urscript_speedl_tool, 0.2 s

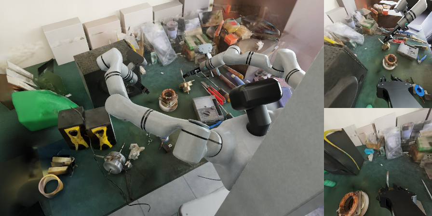R 142 929 973, -54 76 36, 76 26 60, 26. L -80 852 792, 36 87 35, 69 0 -72, 27. Camera 1015, 0 78 62, 100 0 0

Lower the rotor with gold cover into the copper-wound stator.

speedl(in_tool([-0.002, -0.002, 0.081, 0.00, 0.00, 0.00]), a=5) # right
rq_move(150) # right
speedl(in_tool([0.000, 0.000, 0.000, 0.00, 0.00, 0.00]), a=5) # left
rq_move(144) # left
